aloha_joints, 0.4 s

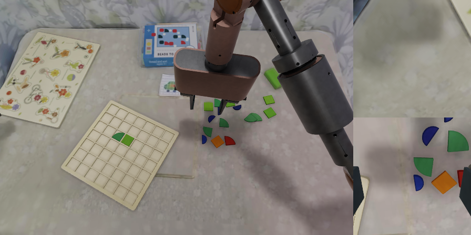R joints 153 -92 -125 -67 36 120 48, 488 -127 106, 1 2 -100, -15 -99 -2, 60. L joints -116 -100 89 -107 14 133 -36, 445 419 91, -1 1 -100, 67 -74 -1, 78. Camera 234 -78 582, 42 4 -91, 3 -100 -3
[-2.022, -1.749, 1.555, -1.874, 0.239, 2.329, -0.636, 1.00, 2.677, -1.607, -2.181, -1.171, 0.631, 2.090, 0.836, 0.77]

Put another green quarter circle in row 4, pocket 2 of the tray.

[-2.022, -1.749, 1.555, -1.874, 0.239, 2.329, -0.636, 1.00, 2.673, -1.600, -2.189, -1.169, 0.633, 2.085, 0.811, 0.70]
